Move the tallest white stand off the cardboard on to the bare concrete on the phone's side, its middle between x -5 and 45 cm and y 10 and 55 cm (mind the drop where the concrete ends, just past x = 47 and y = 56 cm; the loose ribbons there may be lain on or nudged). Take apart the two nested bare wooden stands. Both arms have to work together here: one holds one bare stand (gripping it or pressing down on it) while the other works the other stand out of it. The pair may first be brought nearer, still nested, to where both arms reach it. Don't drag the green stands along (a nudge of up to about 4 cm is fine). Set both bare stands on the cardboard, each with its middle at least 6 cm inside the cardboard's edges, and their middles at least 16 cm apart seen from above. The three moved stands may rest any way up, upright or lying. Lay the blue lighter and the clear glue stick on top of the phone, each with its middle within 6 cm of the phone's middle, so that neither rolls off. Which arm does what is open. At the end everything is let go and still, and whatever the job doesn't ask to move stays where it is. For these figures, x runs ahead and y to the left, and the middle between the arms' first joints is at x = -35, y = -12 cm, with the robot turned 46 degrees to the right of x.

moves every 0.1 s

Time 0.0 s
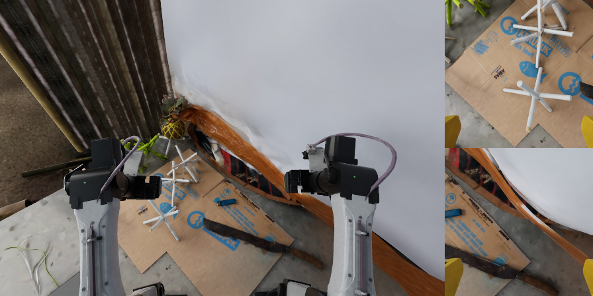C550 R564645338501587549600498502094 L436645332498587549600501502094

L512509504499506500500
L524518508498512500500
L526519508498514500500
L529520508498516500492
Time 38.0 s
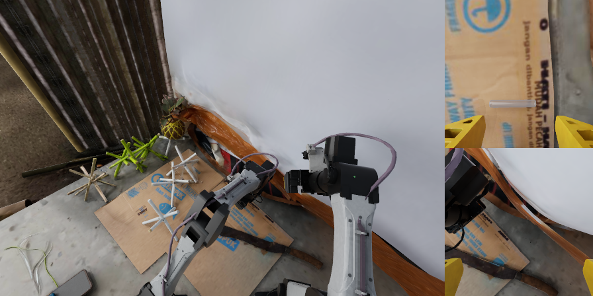C550 R564645338501587549600498502094 L524715357489598514574499567054

L493518497498501502500
L493518497498501502500
L493518496497501502500
L494514496497501502500
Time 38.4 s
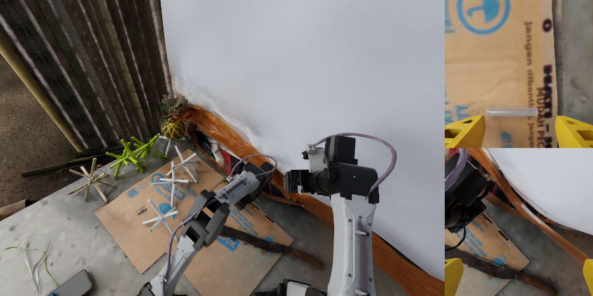C550 R564645338501587549600498502094 L523717357489598514574499567054

L494512496497501502500
L494512495497502502500
L494512495497502502500
L494511495498502502500
L496508497
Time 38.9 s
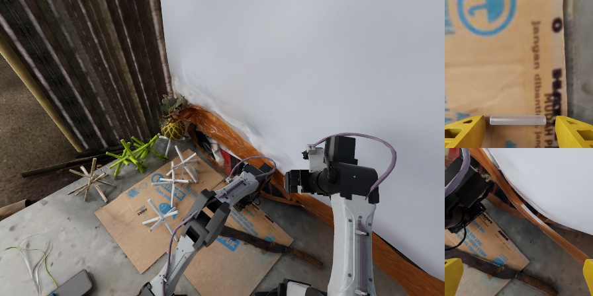C550 R564645338501587549600498502094 L522719356488598513575501567054

L498504498
L499502498
L499502498
L499502498
L499502498
L499502498
L499502498
L499502498
L499502498
L499502498
L499502498
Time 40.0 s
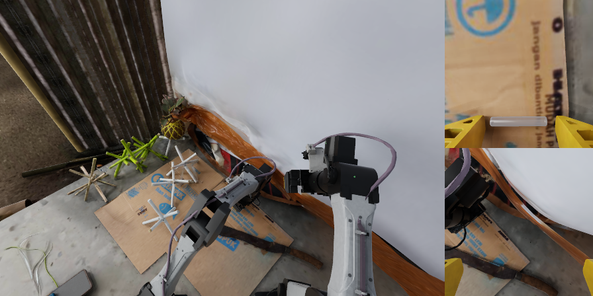C550 R564645338501587549600498502094 L522720356488598513575501566054

L499502498499499500479
L499502498499499500479
L498502498499500501489
L499502498499499501492
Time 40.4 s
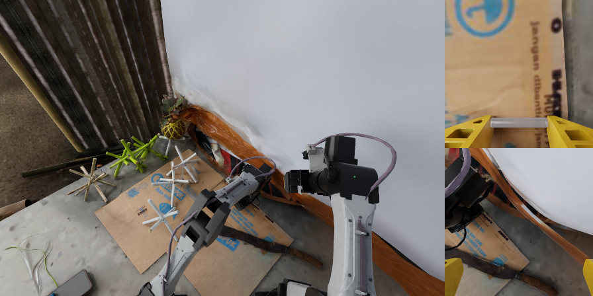C550 R564645338501587549600498502094 L522720356488598513575500566040

L499502498499499501492
L499502498499500500492
L500492499
L499482498
L502462498
L507443501
L514449509506500494490
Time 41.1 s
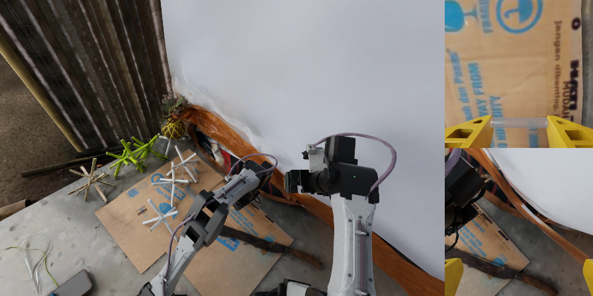C550 R564645338501587549600498502094 L520712353483598508575508566040

L515467510506500494490
L510480505504500496490
L510484505504500496490
L509487504504500496490
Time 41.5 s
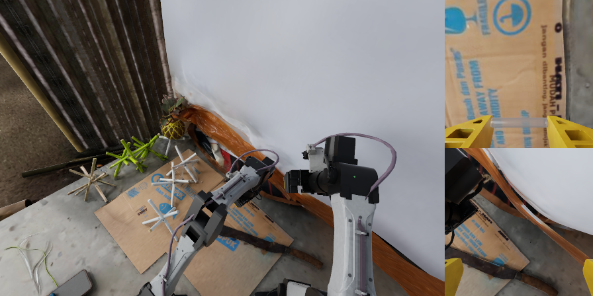C550 R564645338501587549600498502094 L521708354484598509575506566040

L509487504504500496490
L508488504503500496490
L506489503503500497490
L505492502
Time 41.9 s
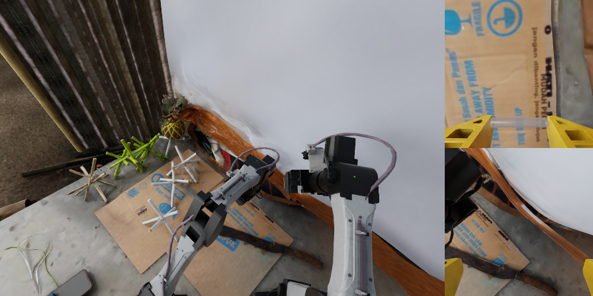C550 R564645338501587549600498502094 L522707356486598511575503566040

L502495500
L502495500
L501496500
L501496499
L501496499
L501496499
L501496499
L501496499
L501496500
L501496500
L501497500
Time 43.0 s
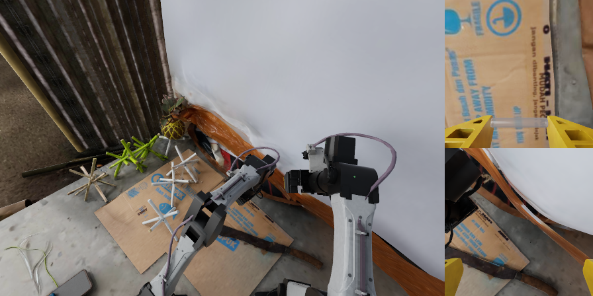C550 R564646338501587549600498502094 L522706356487598512575502566040

L501498500
hold
hold
hold
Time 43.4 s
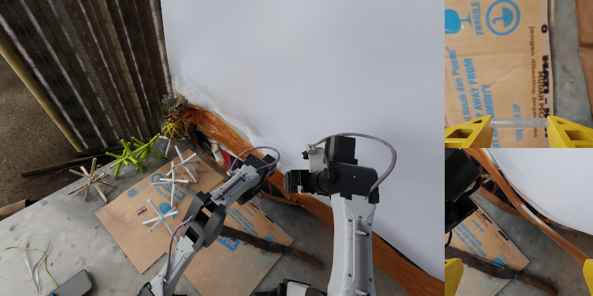C550 R564646338501587549600498502094 L522705356487598512575501566040

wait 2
L487498492499496500490
L474494485499493500490
L469492482499492500490
L467490481500490499490
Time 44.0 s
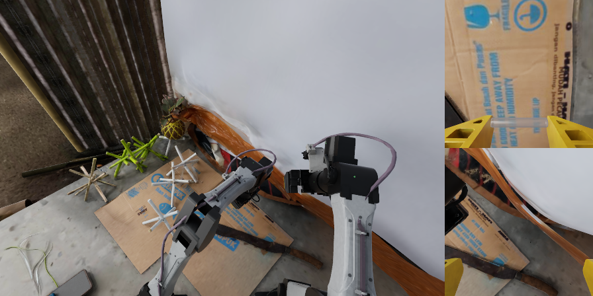C550 R564646338501587549600498502094 L517702350488599512572501569040

L463493481499488500490
L458496480497487501490
L469500487498490500490
L471498486498490499490
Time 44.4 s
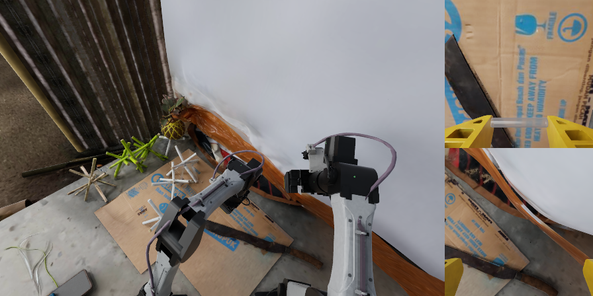C550 R564646338501587549600498502094 L507697343488599510565500576040

L470497482497489499490
L464494477497488499490
L473496484498490500490
L473496483497490500490
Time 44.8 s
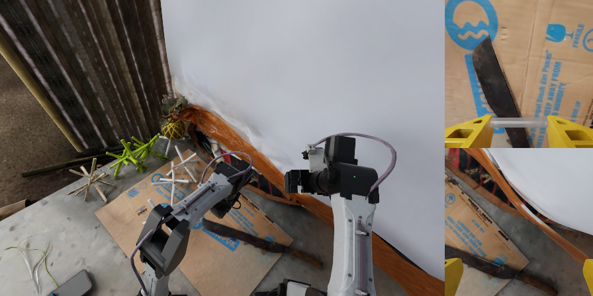C550 R564646338501587549600498502094 L499693337490599510558498581040

L470498478496489500490
L464496473495487500490
L472497480496490500490
L473497481496490499490
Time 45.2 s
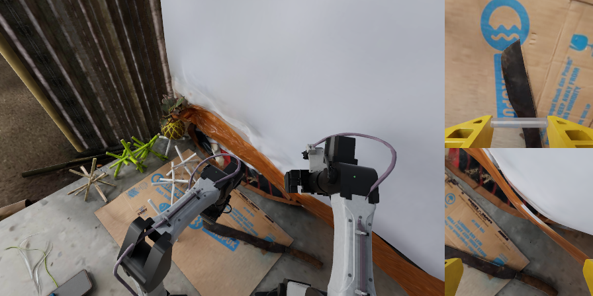C550 R564646338501587549600498502094 L492688330491599508550497587040

L470500477495489500490
L464499471494488500490
L474500479496491500490
L474501480496490500490
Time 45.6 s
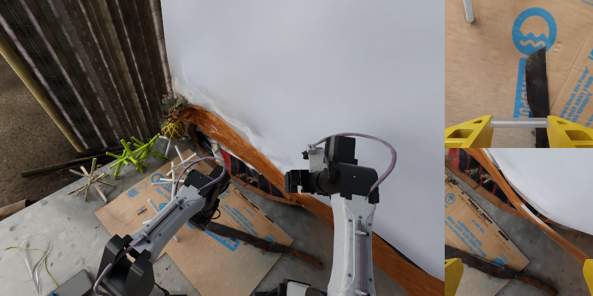C550 R564646338501587549600498502094 L483684323493600507542497591040

L470503477495489500490
L463503472494488500490
L473503480496491500490
L473504481496491500490
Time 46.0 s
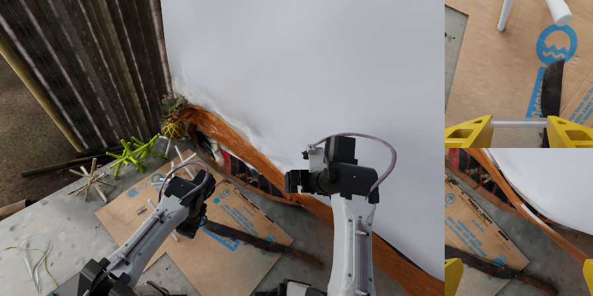C550 R564646338501587549600498502094 L474682316495600506532496595040

L469507478495490501490
L462507474494489501490
L473506481495492501490
L472508482495493501490
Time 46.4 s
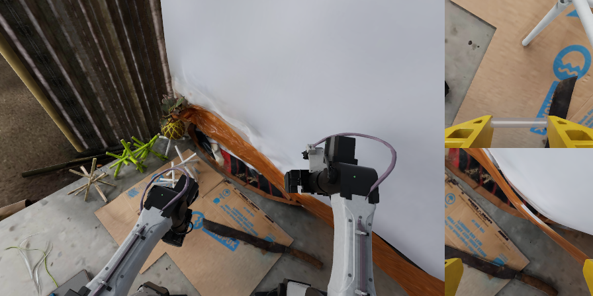C550 R564646338501587549600498502094 L465680309495600505521496598040

L468511480494492501490
L461511475494491502490
L473509482495495501490
L473511483495496502490
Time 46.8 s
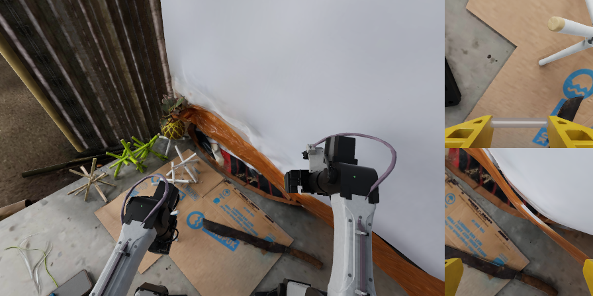C550 R564646338501587549600498502094 L455681303495600505510495599040

L468514482494495502490
L461514478494493502490
L472512483494497502490
L472513483494498502490
